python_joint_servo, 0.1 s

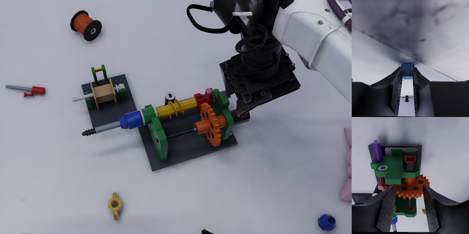R joints 27 114 107 -85 14 99, 333 -136 156, 8 -23 -97, -94 -33 0, 41. L joints -88 115 71 -58 -9 41, 66 30 16, 16 20 -97, -77 64 0, 14. Camera 3 12 706, 47 -5 -88, -1 -100 5
right.servo_j([0.477, 1.983, 1.865, -1.489, 0.236, 1.720])
right.gripper.move(0.041)
left.servo_j([-1.531, 1.999, 1.243, -1.006, -0.166, 0.723])
left.gripper.move(0.014)

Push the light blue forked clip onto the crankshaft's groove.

left.servo_j([-1.526, 1.936, 1.274, -1.092, -0.160, 0.717])
left.gripper.move(0.000)
